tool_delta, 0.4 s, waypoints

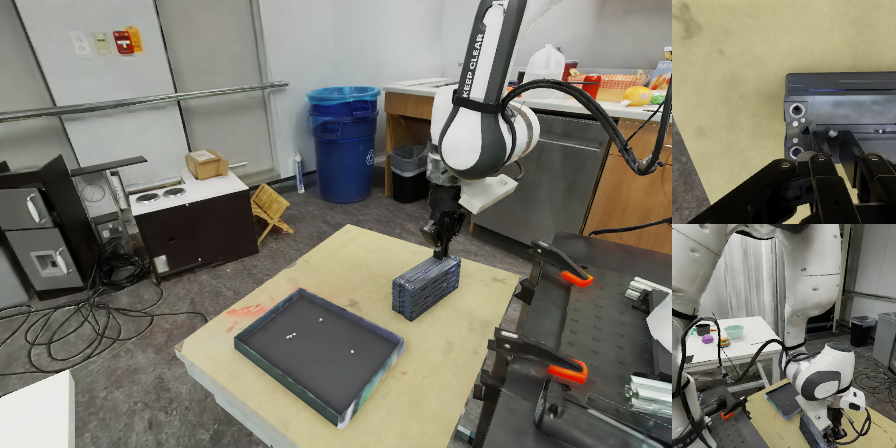R 211 419 642, 0 100 0, -77 0 -64, 15. Camera 398, -2 47 88, 100 4 0

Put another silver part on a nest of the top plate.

R505567455500500500501
